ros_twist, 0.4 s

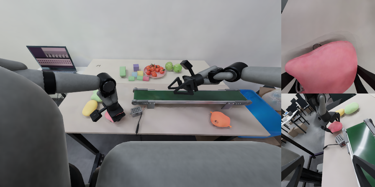R 414 -100 183, -20 92 -32, 87 1 -50, 89. L 375 204 23, 10 8 -99, 77 62 13, 83. Base. Camera 64 59 515, 70 0 -72, 0 -100 0

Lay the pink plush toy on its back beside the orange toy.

right_twist: {linear: {x: 0.012, y: 0.027, z: 0.007}, angular: {x: 0.10, y: 0.09, z: -0.09}}
right_gripper: {position: 0.090}
left_twist: {linear: {x: -0.001, y: -0.005, z: 0.058}, angular: {x: -0.01, y: 0.01, z: 0.02}}
left_gripper: {position: 0.077}
cmd_vel: {linear: {x: 0.000, y: 0.000}, angular: {z: 0.000}}
